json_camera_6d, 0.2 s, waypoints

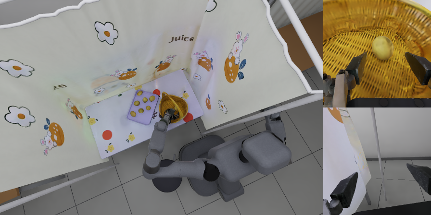R 615 -162 1301, -60 -67 44, 78 -61 14, 88. L 124 25 1446, 44 -43 79, 86 45 -24, 67. Camera 1470, -1 -23 -97
{"right": {"position": [0.615, -0.162, 1.301], "rotation": [-0.177, -0.423, -0.889, 0.776, -0.615, 0.138], "gripper": 0.088}, "left": {"position": [0.124, 0.025, 1.446], "rotation": [0.250, -0.784, -0.568, 0.863, 0.446, -0.236], "gripper": 0.067}}

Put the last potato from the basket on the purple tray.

{"right": {"position": [0.615, -0.162, 1.301], "rotation": [-0.177, -0.423, -0.889, 0.776, -0.615, 0.138], "gripper": 0.088}, "left": {"position": [0.136, 0.011, 1.476], "rotation": [0.246, -0.789, -0.563, 0.862, 0.444, -0.246], "gripper": 0.068}}
